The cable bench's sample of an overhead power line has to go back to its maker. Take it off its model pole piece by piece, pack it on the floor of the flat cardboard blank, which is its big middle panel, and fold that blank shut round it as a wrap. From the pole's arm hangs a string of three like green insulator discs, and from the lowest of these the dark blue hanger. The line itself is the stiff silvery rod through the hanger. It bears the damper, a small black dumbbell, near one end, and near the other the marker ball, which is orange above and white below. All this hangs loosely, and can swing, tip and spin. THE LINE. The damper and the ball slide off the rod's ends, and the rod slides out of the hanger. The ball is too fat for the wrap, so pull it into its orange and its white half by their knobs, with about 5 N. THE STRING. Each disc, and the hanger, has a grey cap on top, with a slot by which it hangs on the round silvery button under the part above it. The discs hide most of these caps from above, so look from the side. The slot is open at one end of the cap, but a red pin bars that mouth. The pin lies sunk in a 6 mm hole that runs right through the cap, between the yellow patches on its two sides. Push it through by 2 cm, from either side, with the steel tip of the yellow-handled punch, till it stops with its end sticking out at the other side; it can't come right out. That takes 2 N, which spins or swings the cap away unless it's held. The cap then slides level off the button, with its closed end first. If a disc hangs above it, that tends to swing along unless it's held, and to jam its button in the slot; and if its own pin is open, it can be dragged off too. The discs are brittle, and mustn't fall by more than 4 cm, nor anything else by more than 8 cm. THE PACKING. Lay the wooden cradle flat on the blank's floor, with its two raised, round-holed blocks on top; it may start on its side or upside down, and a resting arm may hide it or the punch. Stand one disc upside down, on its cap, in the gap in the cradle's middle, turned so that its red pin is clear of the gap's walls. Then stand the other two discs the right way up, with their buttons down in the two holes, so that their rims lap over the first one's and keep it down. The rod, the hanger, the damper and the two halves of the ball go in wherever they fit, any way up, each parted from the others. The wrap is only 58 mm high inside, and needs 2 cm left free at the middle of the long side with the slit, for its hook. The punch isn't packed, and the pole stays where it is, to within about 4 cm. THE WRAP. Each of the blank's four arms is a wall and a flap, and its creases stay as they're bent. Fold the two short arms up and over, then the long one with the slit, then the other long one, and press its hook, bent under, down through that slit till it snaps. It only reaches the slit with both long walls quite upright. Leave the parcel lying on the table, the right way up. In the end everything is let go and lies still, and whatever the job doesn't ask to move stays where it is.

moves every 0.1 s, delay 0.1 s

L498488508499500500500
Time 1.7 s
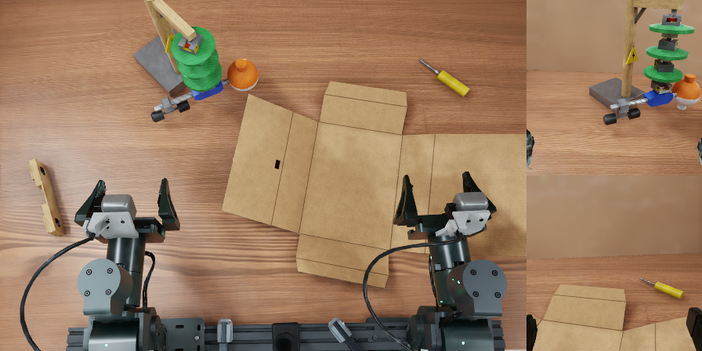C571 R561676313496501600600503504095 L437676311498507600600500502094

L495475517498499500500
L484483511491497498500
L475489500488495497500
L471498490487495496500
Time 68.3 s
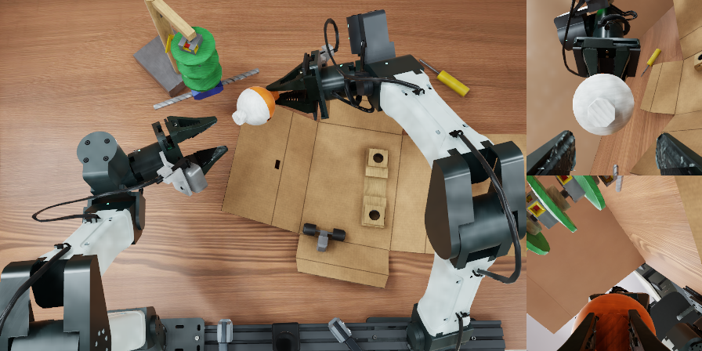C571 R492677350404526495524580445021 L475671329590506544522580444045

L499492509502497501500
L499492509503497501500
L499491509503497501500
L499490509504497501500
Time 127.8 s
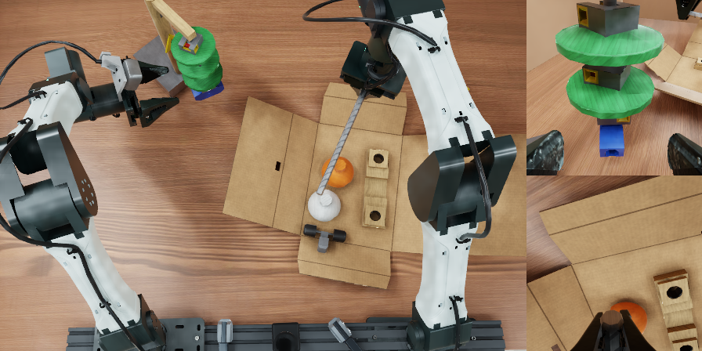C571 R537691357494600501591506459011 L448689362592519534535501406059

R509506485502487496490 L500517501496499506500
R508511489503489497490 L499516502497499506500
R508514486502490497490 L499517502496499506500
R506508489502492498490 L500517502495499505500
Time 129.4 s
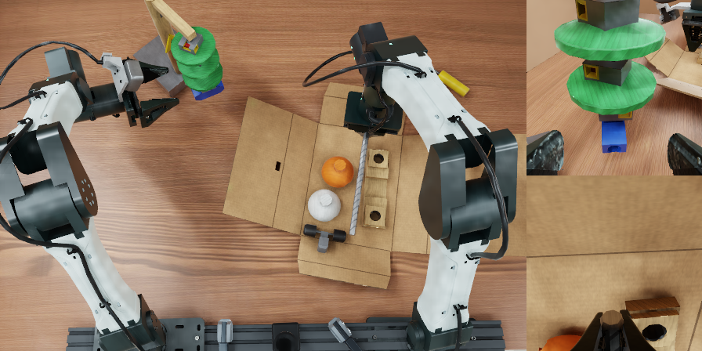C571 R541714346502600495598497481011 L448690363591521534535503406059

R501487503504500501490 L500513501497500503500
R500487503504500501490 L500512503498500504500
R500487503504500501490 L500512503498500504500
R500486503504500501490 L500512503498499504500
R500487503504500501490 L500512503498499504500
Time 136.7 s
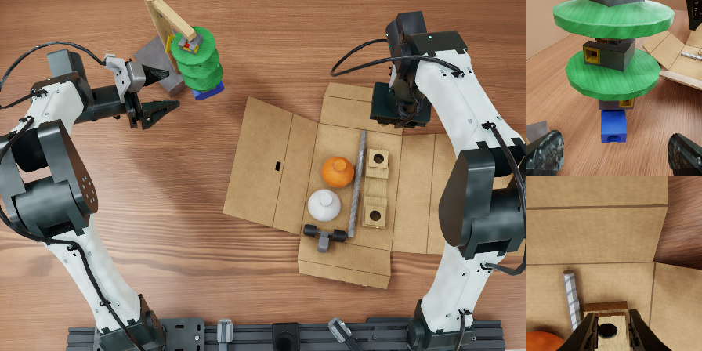C571 R553708348500600501599500483022 L447693363591524534535500406059

R531468502509492503500
R524470502509494503500
R522471502509492504500
R524473503510491504500
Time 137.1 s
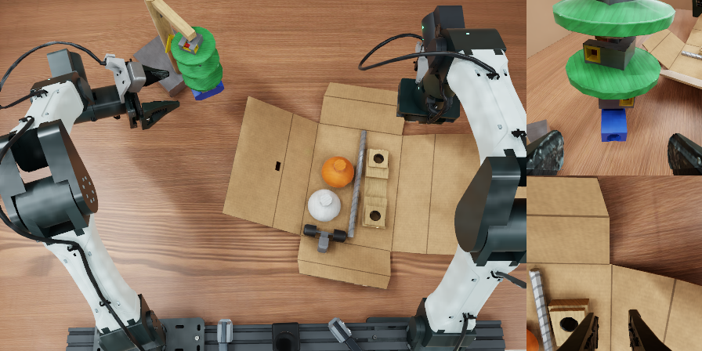C571 R562703349500600505599500486022 L447693363591525534535500406059

R524472504510490505500
R530470507514489505500
R531469511517486505500
R520472510515488505500
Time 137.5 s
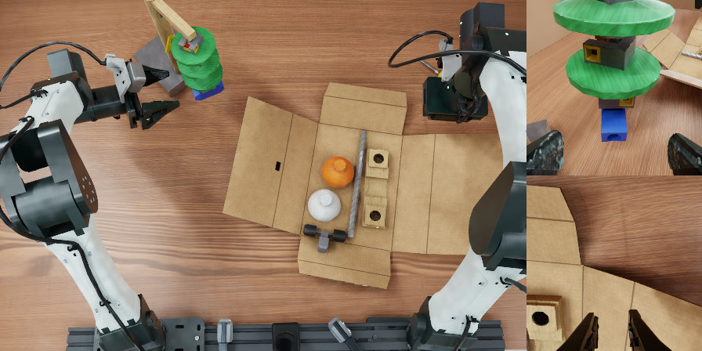C571 R573699349496599511600505494022 L447693363591525534535500406059

R519476511517486505500
R520478515520484506500
R523479516522481507500
R525482511521480507500
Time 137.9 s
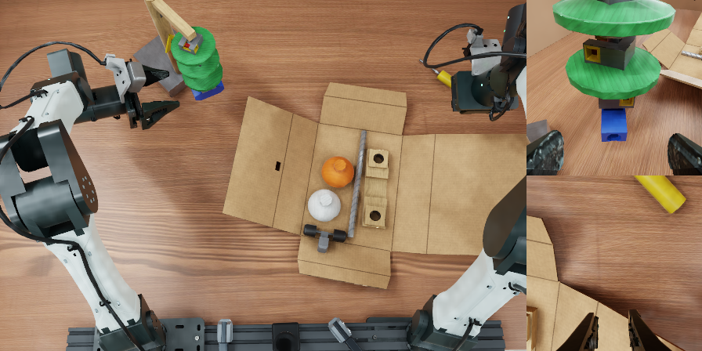C571 R582696353491597523600508504022 L447693363591525534535500406059

R522485512521478508500
R519487513521477508500
R519490515522477508500
R520491519523477508500
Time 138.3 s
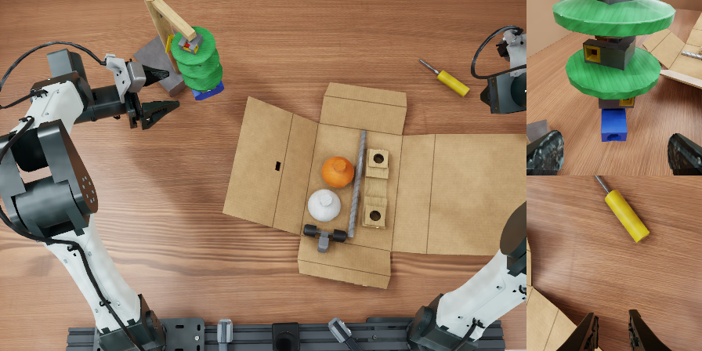C571 R594693356481591538597512520022 L447693363591525534535500406059

R521489521524477508500
R522486522525477508500
R519487521525478508500
R517488520525478508500
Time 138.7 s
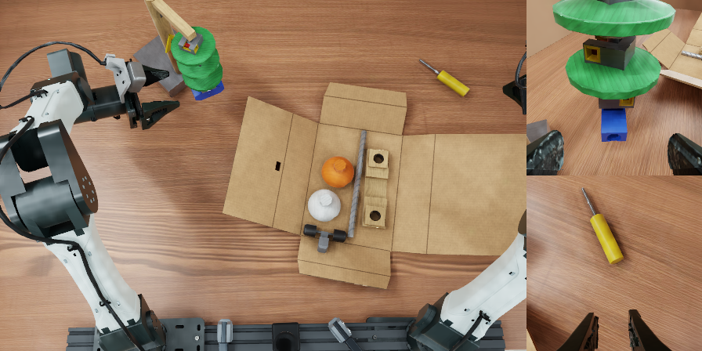C571 R606693361466580550590513542022 L447693363591525534535500406059

R504497521525479508508
R494505522525480507508
R479513520522482507519
R473516518519485506515
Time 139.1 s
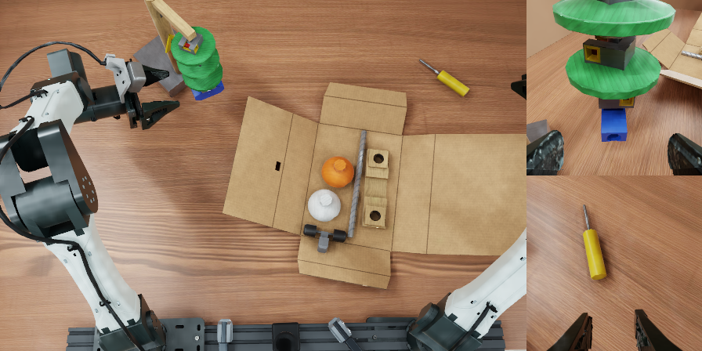C571 R610697366452567557581508558033 L447693363591525534535500406059

R467517513515488507507
R467516508509490508500
R469516506506492508507
R475514507505494506507
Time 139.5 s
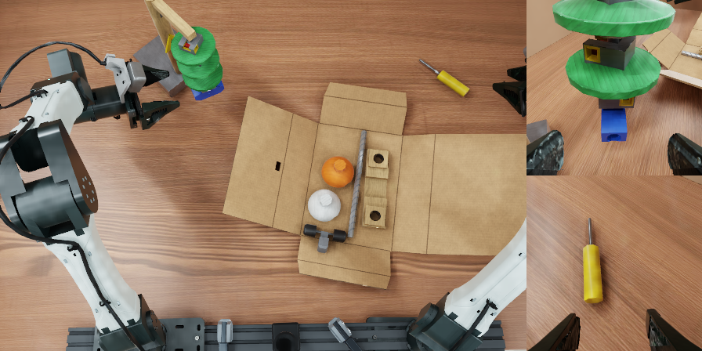C571 R605702370446558561574500567045 L447693363591525534535500406059

R476513506503495506500
R477513504502495506500
R478511503502496506500
R480510503501497506500
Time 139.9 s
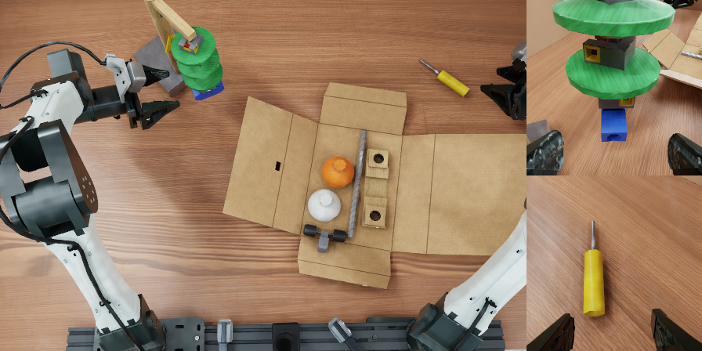C571 R602706373444556561572497569050 L447693363591525534535500406059

R481509502501497507500
R481509502500497507500
R481509502500497507500
R482508501500497507500
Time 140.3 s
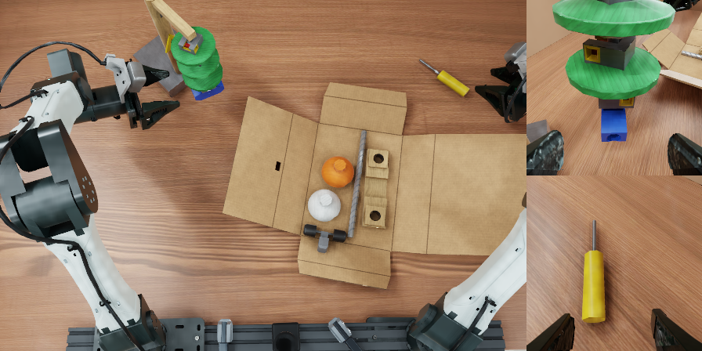C571 R601709374443555561571496570050 L447693363591525534535500406059

R483505500500498507500
R485503499500498506500
R485502499499498506500
R486500500499498506500
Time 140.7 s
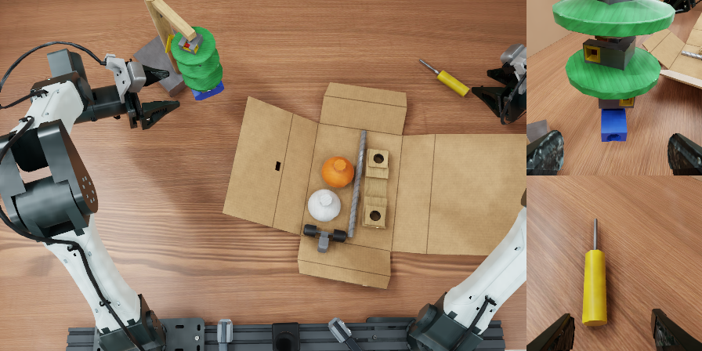C571 R600710374442554561571496570050 L447693363591525534535500406059

R486500500500498506500
R486500500500498506500
R486500500500498506500
R486500500499498506500
R486500499499498506500
R486500500500498506500
R486500500500498506500
R486500500500498506500
R486500500500498506500
R481501499500497508500
R477501498500496509500
R474501498499496510500
R477501498499496509500
